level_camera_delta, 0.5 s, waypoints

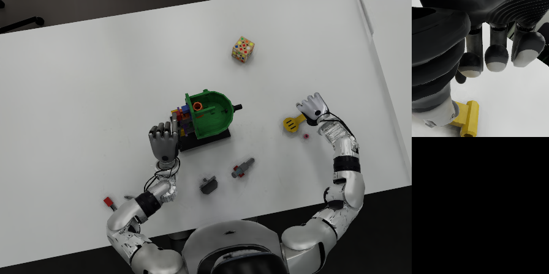R 332 828 287, 28 94 19, 54 2 -84, 30, tips -9 -78 133, -10 -121 133, 2 -77 89, 16 -82 84, 33 -86 75. L -83 683 219, 21 15 97, -9 -98 17, 30, tips -6 75 134, -7 118 133, 3 80 84, 18 83 80, 32 84 73. Camera 864, 0 97 24, 100 0 0

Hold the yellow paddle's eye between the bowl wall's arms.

R507528501499500499496t500500500i500500500r500500500 L500500500500500500504t500500500i500500500r500500500
